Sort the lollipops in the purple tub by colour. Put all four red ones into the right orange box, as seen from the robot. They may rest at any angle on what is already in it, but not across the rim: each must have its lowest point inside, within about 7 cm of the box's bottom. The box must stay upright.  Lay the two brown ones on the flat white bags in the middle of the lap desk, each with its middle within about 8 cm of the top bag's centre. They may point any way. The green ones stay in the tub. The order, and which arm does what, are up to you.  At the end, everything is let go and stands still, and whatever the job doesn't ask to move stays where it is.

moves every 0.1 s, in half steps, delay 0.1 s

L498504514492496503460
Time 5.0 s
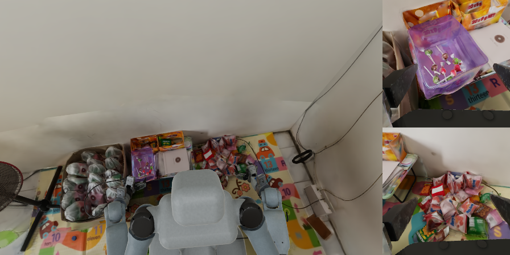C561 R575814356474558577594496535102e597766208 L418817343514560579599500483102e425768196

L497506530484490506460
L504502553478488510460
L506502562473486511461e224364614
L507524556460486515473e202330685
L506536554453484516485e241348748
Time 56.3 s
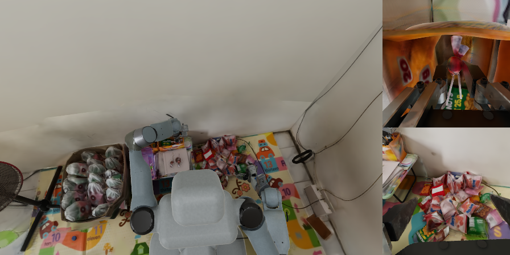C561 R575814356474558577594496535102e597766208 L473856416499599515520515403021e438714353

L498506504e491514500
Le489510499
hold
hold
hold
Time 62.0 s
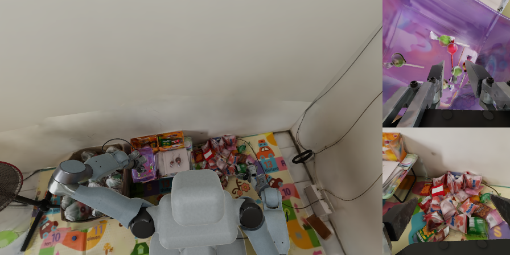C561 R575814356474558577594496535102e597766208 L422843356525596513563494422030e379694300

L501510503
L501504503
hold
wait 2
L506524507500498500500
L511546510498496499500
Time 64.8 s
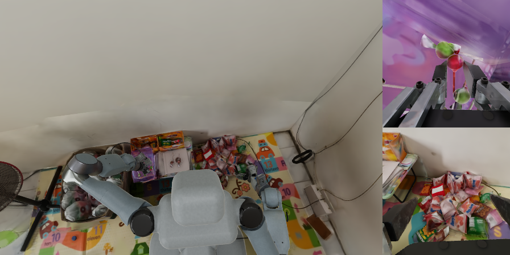C561 R575814356474558577594496535102e597766208 L427860359525596513564493423022e381707313

L500500500500500500479
hold
hold
L500494500500506500490
L500488500500512500490
L497470501500510500490
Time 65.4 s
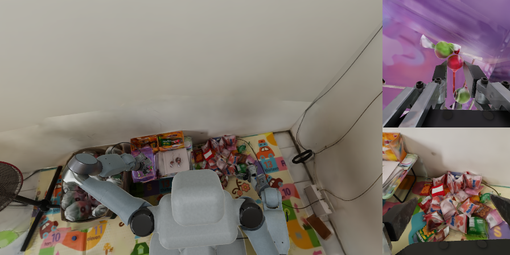C561 R575814356474558577594496535102e597766208 L427859359526596512561493421022e381706312

L494458499
L497456496
L499460493
L500476496
L502490496
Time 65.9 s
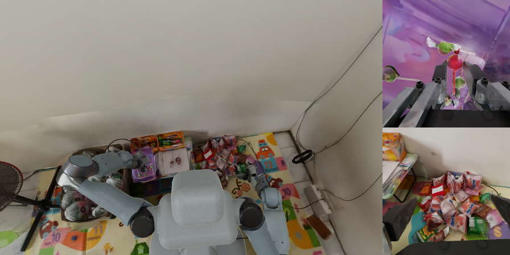C561 R575814356474558577594496535102e597766208 L425851359526596512560494420022e380701308

L503498495
L503500495
L503500495
L503500495
L504500497
hold
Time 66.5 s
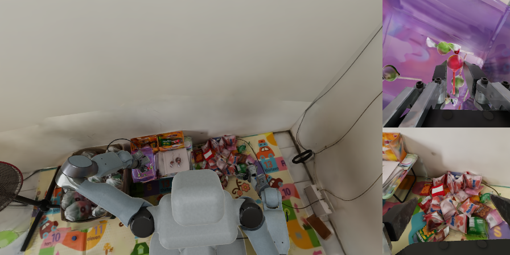C561 R575814356474558577594496535102e597766208 L425850359526596511560494420022e380699307

hold
L500472504
L498446510
L501418527502504501490
L506404534503504504490
L526410554505508509490
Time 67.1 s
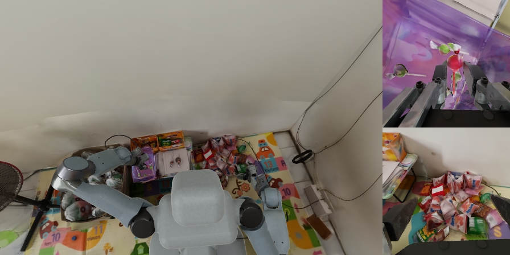C561 R575814356474558577594496535102e597766208 L425836362525596510558494419022e382693305

L545424565504512511490e536458528
L555452566504514511490e543474549
L552476564504514511490
L547490555502512510490
L549494556504512511490
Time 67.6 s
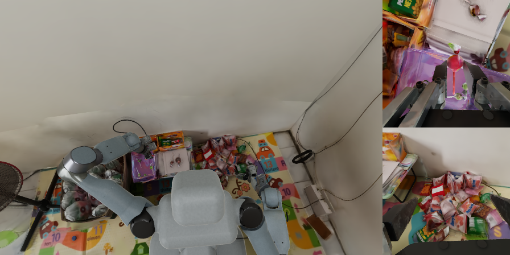C561 R575814356474558577594496535102e597766208 L437826376517598510549500413022e393685314

L550498559503512512490
L552500555504512511490e575488566
L550500559504512511490e580488561
L546502557503512512490
L549500556504512511490
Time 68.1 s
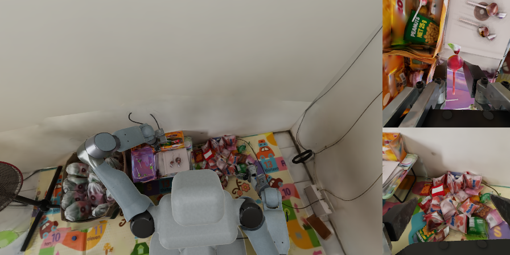C561 R575814356474558577594496535102e597766208 L449826389508599511539507408022e409683329

L551504557502512510490
L550510559502510510490e583508550
L546512557503510508490e578512545
L539522554503510508490
L537534553503508508490
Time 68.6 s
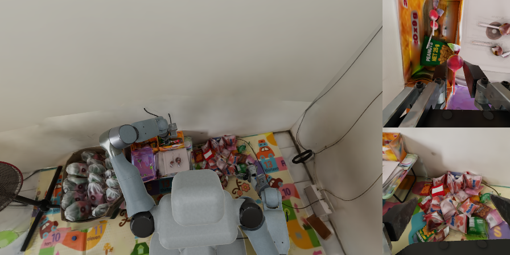C561 R575814356474558577594496535102e597766208 L461829401501599512529511405022e426686340

L538534546503506508490
L530544540
L522556539e516564532
L515556529e506564525
L515550525
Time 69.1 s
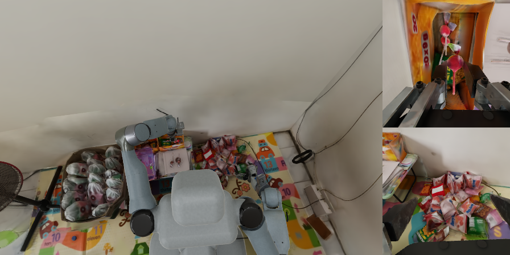C561 R575814356474558577594496535102e597766208 L467840410497599513526513404022e435697348

L513544524
L511542518
L510534516
L507522514e495532506
L504518511e489530504
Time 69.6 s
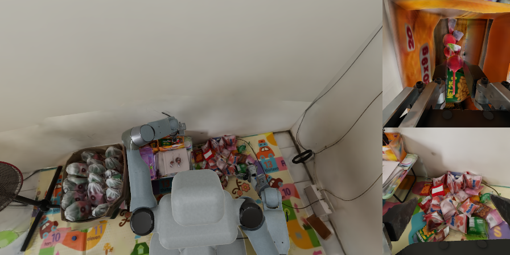C561 R575814356474558577594496535102e597766208 L469849413497599513526513404022e437707351

L504518506
L502516505
L501512507
L503512508
L504512506
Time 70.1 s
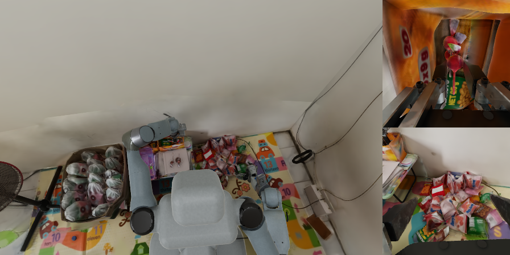C561 R575814356474558577594496535102e597766208 L469853414498599513527513404022e436712352

L502512505
L502508505e491516500
L502504505e491512500
L504502502
hold
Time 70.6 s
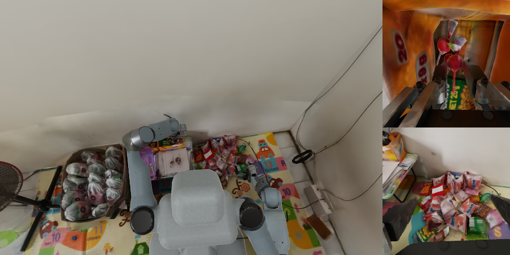C561 R575814356474558577594496535102e597766208 L469855414497599513526513404022e435714352

hold
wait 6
L499500502500502500514
L499500502500502500512
L500500500500500500510
hold
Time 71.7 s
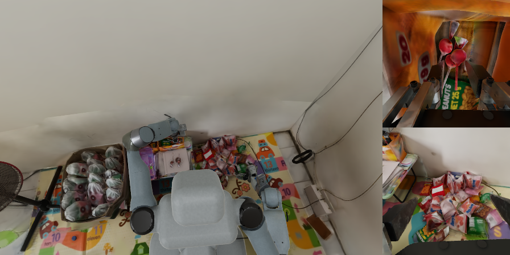C561 R575814356474558577594496535102e597766208 L469855415498599513526513404032e435714352

hold
hold
hold
hold
hold
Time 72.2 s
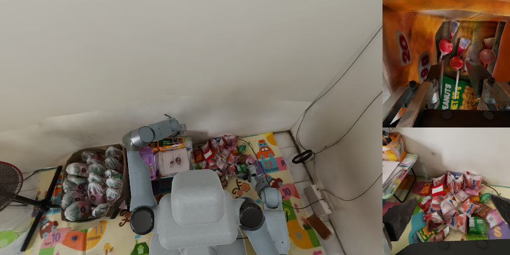C561 R575814356474558577594496535102e597766208 L469855415498599513526513404032e434712351

L498472490498504499500
L494444484496506498500
L480414473496512494500
L470402460493518490500
L449412443490522489500
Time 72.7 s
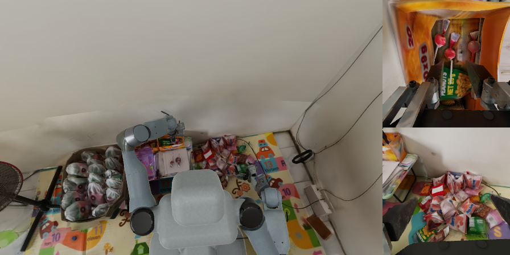C561 R575814356474558577594496535102e597766208 L467841409503600509518508402032e428703347

L441428437488524488500e419444447
L434456438489520490500e421468452
L445474448492516489500
L449482450493516490500
L463490470495510496500
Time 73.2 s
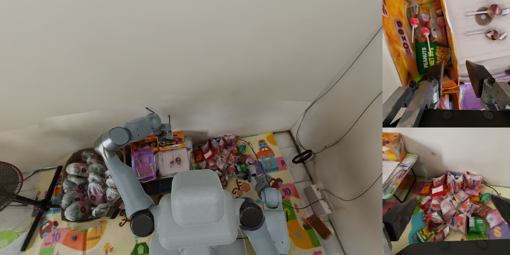C561 R575814356474558577594496535102e597766208 L453829394514599500500499400032e412693337

L463492470495510496500
L454492461494514493500
L435494454493512492500
L461496471495508496500
L463496471495510496500
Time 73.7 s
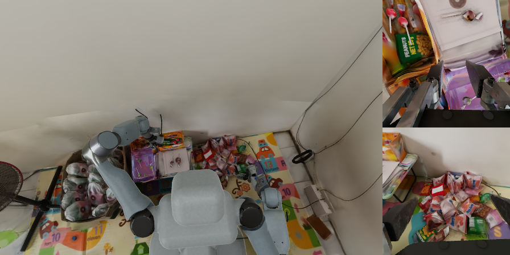C561 R575814356474558577594496535102e597766208 L442828386519598493491495401032e403692330

L454492461493514492500
L435494454493514492500
L456496475497508496500
L462498473495508496500e469510477
L454498461494514493500e463516471
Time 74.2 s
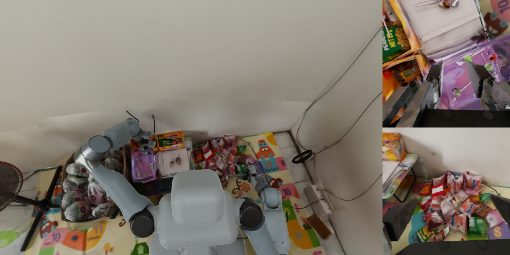C561 R575814356474558577594496535102e597766208 L432827376523596486479491403032e396693325

L440502454493514492500
L462500473495508496500
L467510471495510496500
L466518455493516490500
L454528443491516491500
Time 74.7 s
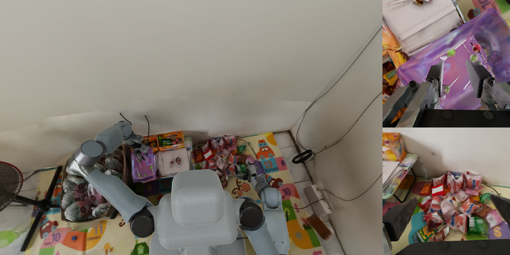C561 R575814356474558577594496535102e597766208 L423828365528593477466488407032e390696320

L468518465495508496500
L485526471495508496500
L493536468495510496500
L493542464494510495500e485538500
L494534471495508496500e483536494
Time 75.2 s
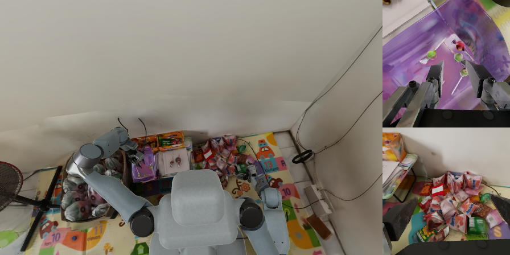C561 R575814356474558577594496535102e597766208 L418836355530590470456485411032e387702319

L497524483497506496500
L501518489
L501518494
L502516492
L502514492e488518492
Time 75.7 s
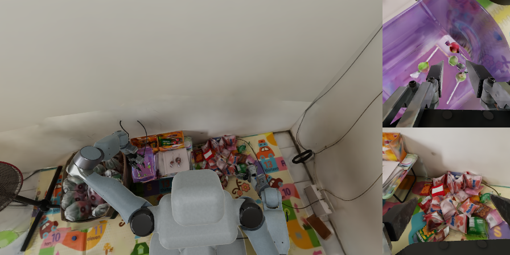C561 R575814356474558577594496535102e597766208 L418841352531590468454484413032e385707319

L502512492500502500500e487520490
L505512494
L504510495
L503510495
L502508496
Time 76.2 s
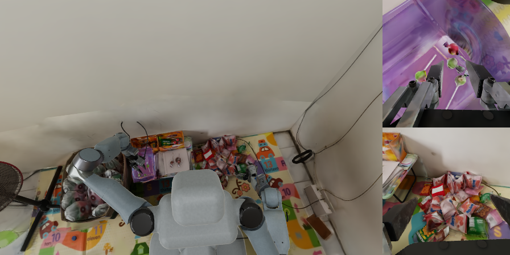C561 R575814356474558577594496535102e597766208 L419844351531590468453484413032e384709318

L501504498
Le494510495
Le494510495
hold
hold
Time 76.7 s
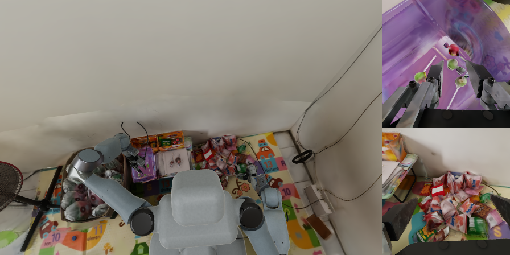C561 R575814356474558577594496535102e597766208 L419844350531589468453485413032e384711318

hold
L508524493496500503500
L516542485496498505500
L515534487
L510528487498500504500
L511530490
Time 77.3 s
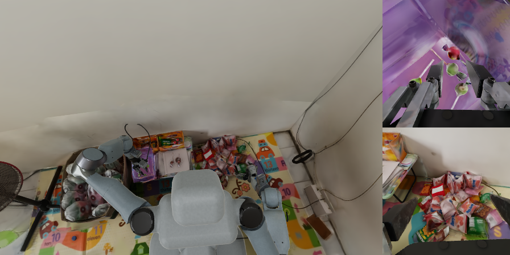C561 R575814356474558577594496535102e597766208 L421851348528590466455481413032e385713321

L513530486
L510524489
L508516493
L507514494
L506512496
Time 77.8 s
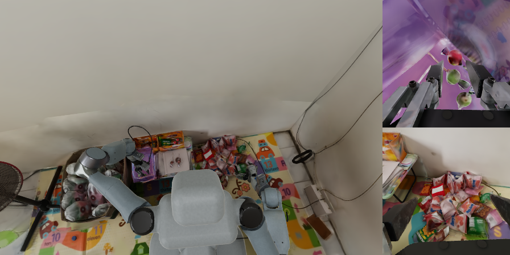C561 R575814356474558577594496535102e597766208 L423856346528590466454481413032e386716323

L506512496
L506512496
L506512496e495514496
L504510495e495512496
L504506497
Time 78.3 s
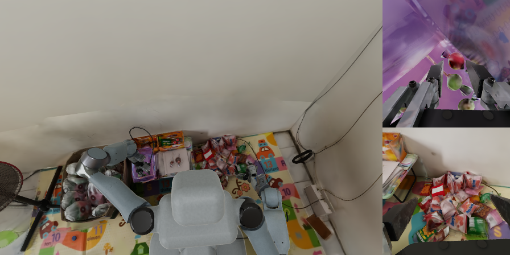C561 R575814356474558577594496535102e597766208 L424859345528590466454481413032e386718323

hold
hold
hold
hold
L501500503500500500468
L499500502500500500468
